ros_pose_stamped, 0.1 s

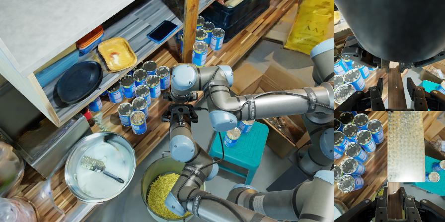R 505 113 283, 26 -22 -94, -62 -79 1, 26. L 475 137 278, 66 -52 -55, -62 -79 1, 50. Camera 26 530 1263, 41 -30 -86, -60 -80 0
right_pose: {position: {x: 0.5051, y: 0.1127, z: 0.2830}, orientation: {x: 0.931, y: -0.322, z: 0.162, w: 0.059}}
right_gripper: {position: 0.0265}
left_pose: {position: {x: 0.4754, y: 0.1368, z: 0.2783}, orientation: {x: 0.832, y: -0.285, z: 0.449, w: 0.158}}
left_gripper: {position: 0.0498}

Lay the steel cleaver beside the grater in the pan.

right_pose: {position: {x: 0.5049, y: 0.1126, z: 0.2828}, orientation: {x: 0.931, y: -0.321, z: 0.162, w: 0.060}}
right_gripper: {position: 0.0002}
left_pose: {position: {x: 0.4769, y: 0.1354, z: 0.2762}, orientation: {x: 0.832, y: -0.285, z: 0.449, w: 0.159}}
left_gripper: {position: 0.0495}
